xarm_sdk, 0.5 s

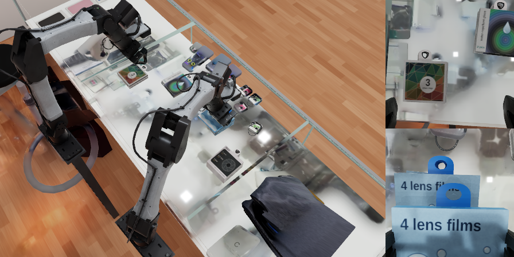R 476 -110 76, 27 -4 -96, -3 -100 3, 92. L 391 254 175, 39 0 -92, 0 -100 0, 98. Camera -52 -538 1099, 35 38 -86, 73 -68 0
right.set_servo_cartesian([476.0, -110.4, 76.4, 178.0, -15.8, -1.4])
right.set_gripper_position(794)
left.set_servo_cartesian([391.5, 253.6, 175.4, -179.9, -22.9, -0.2])
left.set_gripper_position(844)

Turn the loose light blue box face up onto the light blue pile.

right.set_servo_cartesian([503.1, -96.6, 60.5, 179.8, -20.8, -2.1])
right.set_gripper_position(694)
left.set_servo_cartesian([391.5, 253.7, 175.5, -179.9, -22.9, -0.1])
left.set_gripper_position(850)
